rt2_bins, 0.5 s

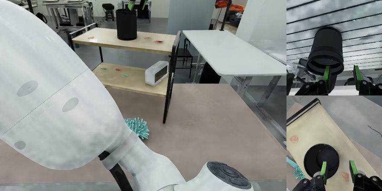R 589 -3 591, 39 31 -87, 62 -79 0, 47. L -93 -137 111, -42 7 -90, -17 -99 0, 47. Camera -74 -9 674, 80 -3 -60, -3 -100 2

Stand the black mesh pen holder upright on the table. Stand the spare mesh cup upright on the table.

0 135 132 115 128 128 128 115 122 128 115 128 128 128 114
